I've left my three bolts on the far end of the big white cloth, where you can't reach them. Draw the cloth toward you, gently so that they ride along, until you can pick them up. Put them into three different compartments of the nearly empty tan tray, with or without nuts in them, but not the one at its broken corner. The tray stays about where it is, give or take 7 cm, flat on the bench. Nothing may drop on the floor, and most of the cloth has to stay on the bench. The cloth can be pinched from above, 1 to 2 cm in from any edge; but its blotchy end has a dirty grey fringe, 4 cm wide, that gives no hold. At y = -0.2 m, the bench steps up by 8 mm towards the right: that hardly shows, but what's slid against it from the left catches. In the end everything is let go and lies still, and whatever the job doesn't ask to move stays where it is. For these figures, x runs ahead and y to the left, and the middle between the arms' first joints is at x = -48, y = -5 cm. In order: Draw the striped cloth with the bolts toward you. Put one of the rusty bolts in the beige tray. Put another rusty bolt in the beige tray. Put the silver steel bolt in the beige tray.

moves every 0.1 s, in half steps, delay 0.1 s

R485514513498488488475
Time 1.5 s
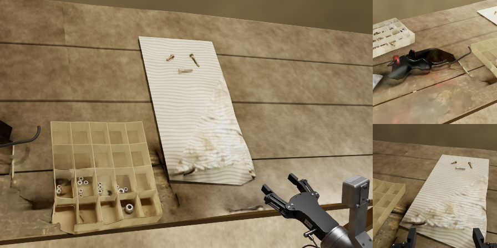C548 R604661363451530582586501551071e628684245 L429656291508557582599501489071e463662181

R471528526495476475476
R456540543494462460484
R445550554492454449500
R444554559491450443500
R443554562491448443500
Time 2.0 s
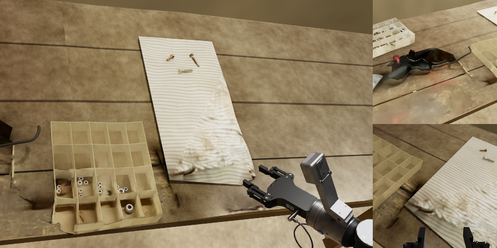C548 R591674373442554560561480577047e642674263 L429656291508557582599501489071e463662181

R447554564493448442500
R447552564493450442500e502392643
R446552563492450445500e467394638
R451552564494450444500
R451550560493454447500
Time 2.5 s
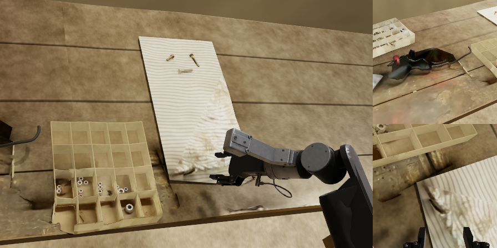C548 R579692387457586529505470595047e641652294 L429656291508557582599501489071e463662181

R446546551491456452500
R458534540495470471500e402432562
R467524528498486485500e434450534
R495512519500496491500
R494502506
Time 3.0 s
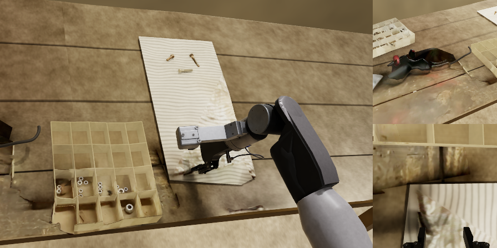C548 R570701395474595518476476594047e622639310 L429656291508557582599501489071e463662181

R499496503
hold
hold
R495502498
R491506500
R491508500
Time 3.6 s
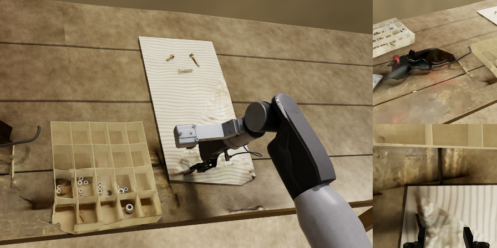C548 R569701395474595517476476594047e620638310 L429656291508557582599501489071e463662181

R492508502
R492508502
R494508501e506490503
R496510500e508490502
R510512506
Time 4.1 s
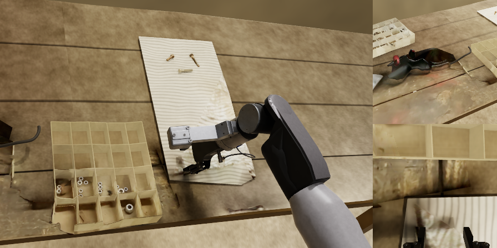C548 R567703395474595517476476594047e618637311 L429656291508557582599501489071e463662181

R506510503
R501510502
R500514500
R502514499e507498501
R502514499e507496501
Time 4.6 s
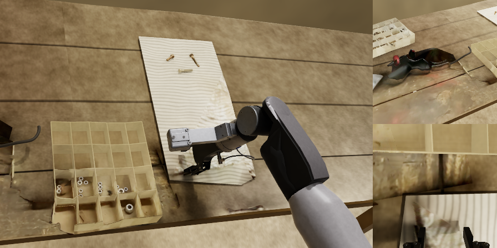C548 R567705395474595517476476594047e618637311 L429656291508557582599501489071e463662181

R508514502
R500500500500500500500
R500500500
R502500499
hold
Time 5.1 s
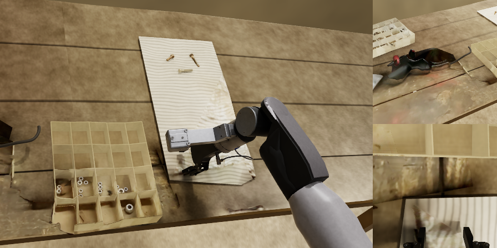C548 R567706395473595517476476594047e618636311 L429656291508557582599501489071e463662181

R500502500500500500460
R501506502500500500460
R501510502500500500466
R498510501500500500486
R498508501500500500492
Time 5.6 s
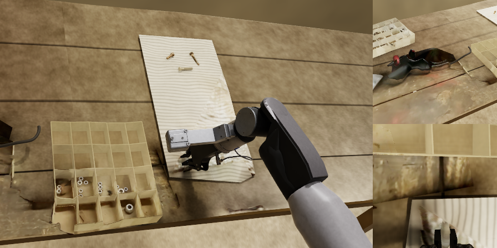C548 R567707395473595517476476594009e618636311 L429656291508557582599501489071e463662181

R500504500500500500492
R500502500500500500492
hold
R506500494
R515496489502498499492
R527494483503496498492
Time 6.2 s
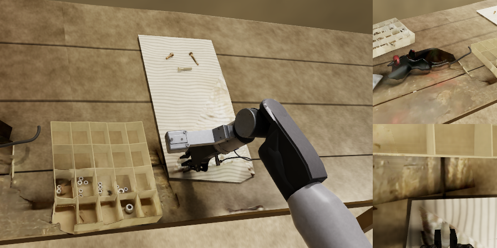C548 R567707395473595517475476594009e619636311 L429656291508557582599501489071e463662181

R534494479
R542494472503496496492
R546492467503496496492e571490483
R555496462505494493492e580484478
R568498462508492489492
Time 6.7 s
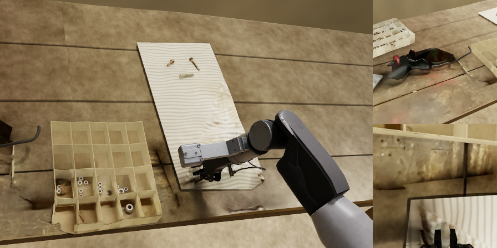C548 R577705387475595519470473592009e636637306 L429656291508557582599501489071e463662181

R570496454509488488492
R576498448513488486492
R579496449515486485492
R582496450512486484492
R586496454509484483492
